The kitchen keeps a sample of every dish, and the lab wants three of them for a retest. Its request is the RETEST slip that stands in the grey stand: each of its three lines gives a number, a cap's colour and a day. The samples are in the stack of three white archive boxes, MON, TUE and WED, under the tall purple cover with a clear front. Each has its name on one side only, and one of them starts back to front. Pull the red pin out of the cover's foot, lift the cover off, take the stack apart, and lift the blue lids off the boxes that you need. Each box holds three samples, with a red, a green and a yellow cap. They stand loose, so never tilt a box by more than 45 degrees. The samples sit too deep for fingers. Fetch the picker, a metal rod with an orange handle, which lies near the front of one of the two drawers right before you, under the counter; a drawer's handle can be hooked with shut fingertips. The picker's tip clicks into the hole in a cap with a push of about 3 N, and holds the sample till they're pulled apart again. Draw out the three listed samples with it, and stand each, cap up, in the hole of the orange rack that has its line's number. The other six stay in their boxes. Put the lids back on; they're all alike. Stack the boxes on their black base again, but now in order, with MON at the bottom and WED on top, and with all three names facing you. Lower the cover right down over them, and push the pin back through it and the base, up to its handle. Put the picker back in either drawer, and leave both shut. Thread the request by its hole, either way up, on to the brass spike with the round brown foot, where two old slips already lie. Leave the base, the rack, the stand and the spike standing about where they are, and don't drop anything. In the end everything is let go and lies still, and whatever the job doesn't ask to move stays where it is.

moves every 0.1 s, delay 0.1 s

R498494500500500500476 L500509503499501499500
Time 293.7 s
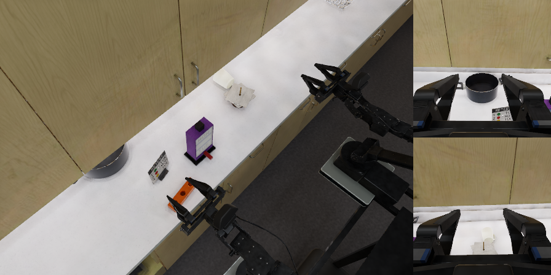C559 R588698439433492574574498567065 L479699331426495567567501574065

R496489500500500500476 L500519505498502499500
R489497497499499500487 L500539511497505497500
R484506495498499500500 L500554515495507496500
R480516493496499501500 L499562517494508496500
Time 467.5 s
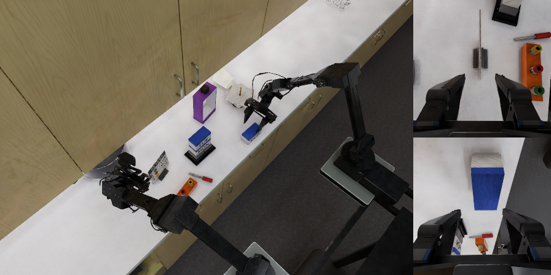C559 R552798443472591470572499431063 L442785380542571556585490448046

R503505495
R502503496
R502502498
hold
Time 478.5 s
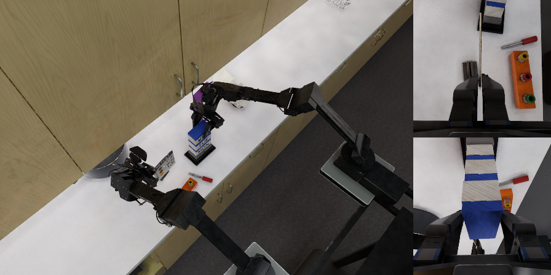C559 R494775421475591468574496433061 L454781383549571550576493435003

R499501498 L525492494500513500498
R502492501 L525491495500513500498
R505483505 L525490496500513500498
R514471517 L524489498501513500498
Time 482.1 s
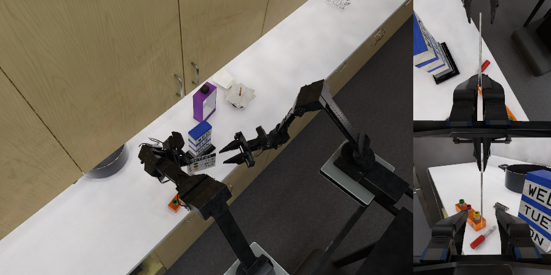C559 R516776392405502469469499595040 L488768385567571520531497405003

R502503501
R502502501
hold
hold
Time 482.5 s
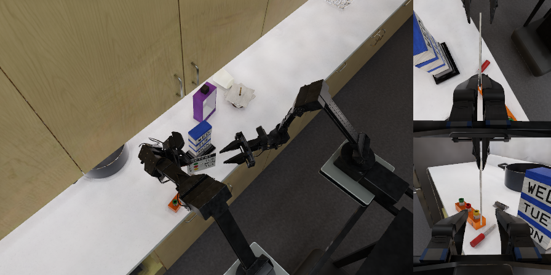C559 R517777393405502469469500595040 L488768385567571520531497405003

hold
R494500497
R486500494499501500500
R478499491
R474498487
R474498488
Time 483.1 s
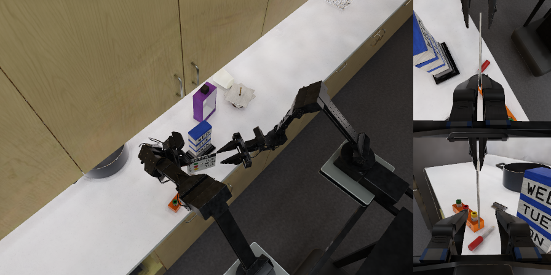C559 R511777392405502470470500596040 L488768385567571520531497405003

R477498489
R485498493
R491497495
R495498496
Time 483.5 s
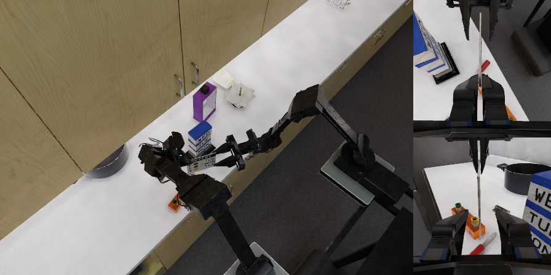C559 R507777390405502470470500595040 L488768385567571520531497405003

R496498497
R497497496
R497497496
R497497497
R498498498
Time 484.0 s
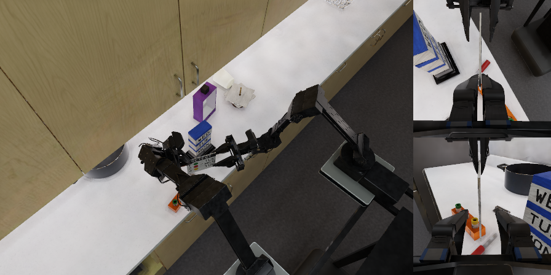C559 R506777389405502470470501595040 L488768385567571520531497405003

R499498499
hold
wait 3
R500500500499500500460
R500499500500500500460
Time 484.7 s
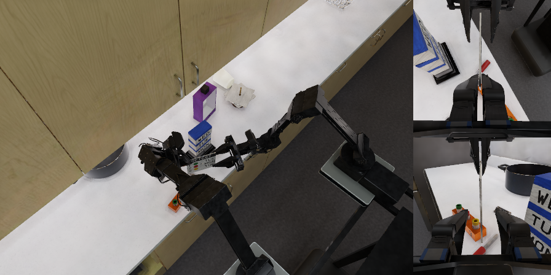C559 R506777389405502470470501595026 L488768385567571520531498405003

R499499500500500501474
R500500500500500500494
hold
hold
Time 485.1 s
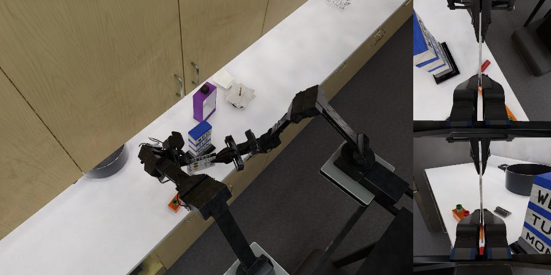C559 R506777389405502470470501595002 L488768385567571520531497405003

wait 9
L500500500501500500528
L500500500500500500528
L501501499500500500520
hold
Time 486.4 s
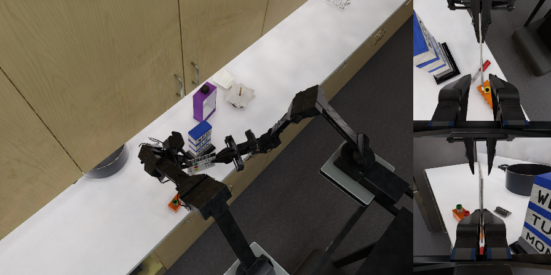C559 R506777389405502470470501595001 L488768385567571520531498405029

hold
hold
hold
hold
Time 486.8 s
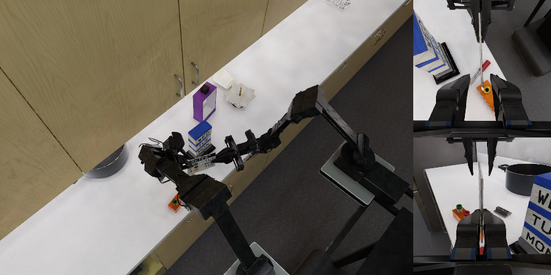C559 R506777389405502470470501595001 L488768385567571520531498405030

hold
L493491498
L485483496
L479480493495491514535
L475480490489482527535
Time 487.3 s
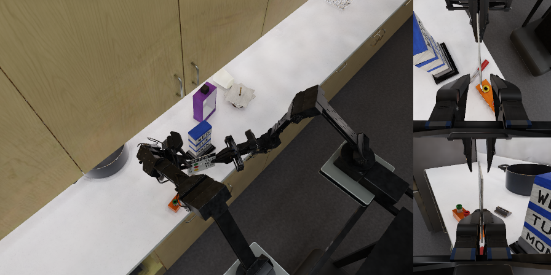C559 R506777389405502470470501595001 L485766383564574519533495406043

R510500505495503496499 L481485491490476540522
R519500510491506492499 L489492492492475546505
R541499524481514486499 L497497494498477547500
R558499536473521482499 L498499495503479545500
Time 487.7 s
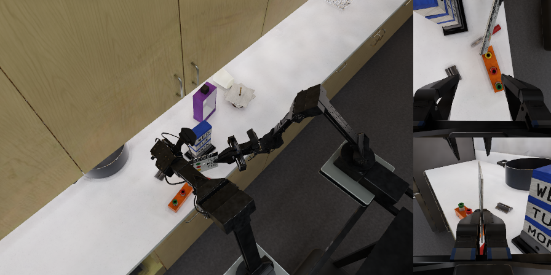C559 R512777390404507475476515596001 L479763378512597522562510422064

R567500551467528482499 L497501495513485538500
R569500558465532484499 L497501496521491532500
R563501565465535489499 L497501495529495521500
R558502569465537492499 L501501496533499513500
